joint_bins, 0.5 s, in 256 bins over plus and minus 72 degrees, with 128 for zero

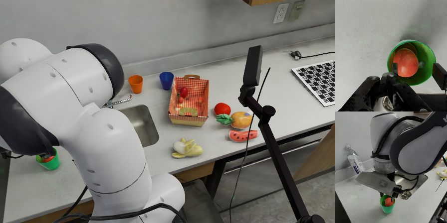R joints 19 9 11 -133 -3 142 106, 449 264 103, 0 0 -100, 96 27 0, 55. Camera -202 0 881, 63 -24 -73, -36 -93 0

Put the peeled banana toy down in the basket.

120 101 118 107 124 115 133 214
